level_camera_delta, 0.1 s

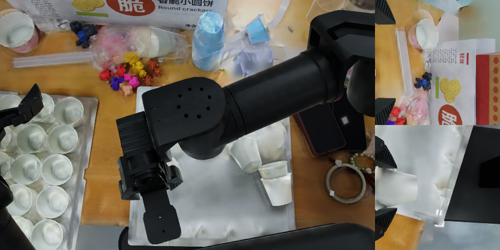R -71 713 41, 1 99 -14, -96 -3 -28, 65. L -361 663 256, 9 60 80, 100 -2 -9, 108. Camera 798, 0 97 24, 100 0 0

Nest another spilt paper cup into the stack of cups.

R510483518517495508489
